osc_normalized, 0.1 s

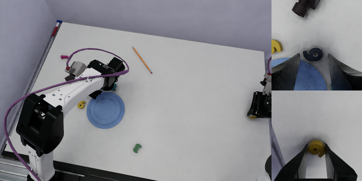R 426 -483 20, 23 1 -97, 0 100 2, 33. L 402 253 42, 18 68 -71, 97 -25 1, 50. Camera 145 1 779, 36 7 -93, 19 -98 0

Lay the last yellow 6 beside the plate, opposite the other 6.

[-0.018, 0.065, 0.010, -0.002, 0.006, -0.027, 1.00, 0.007, 0.010, 0.031, -0.004, 0.003, -0.018, -0.06]
